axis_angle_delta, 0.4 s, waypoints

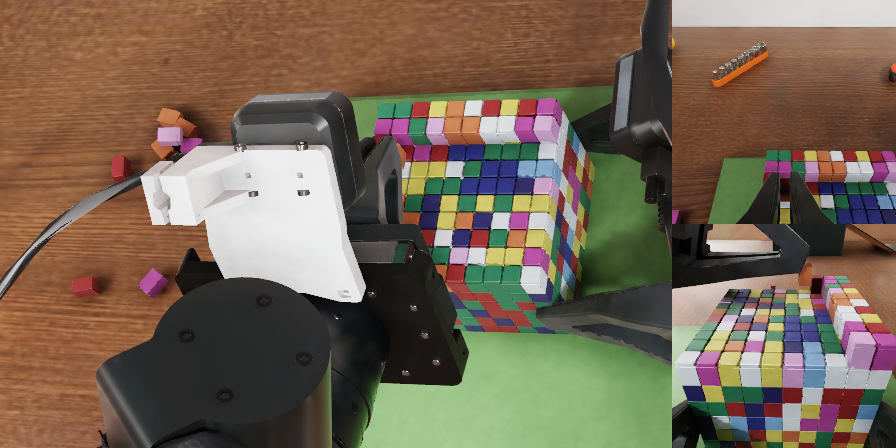R 326 10 28, -2 99 -14, 100 2 0, 81. L 326 82 88, 95 2 -31, 2 -100 1, 6. Camera 25 -203 698, 37 41 -83, 18 -91 -37

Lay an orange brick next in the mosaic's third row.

right position: 0.0 0.0 0.0; gripper: 7.8
left position: 0.2 -0.1 -0.1; rotation: 0.35 0.64 -0.68 0.8; gripper: 0.3
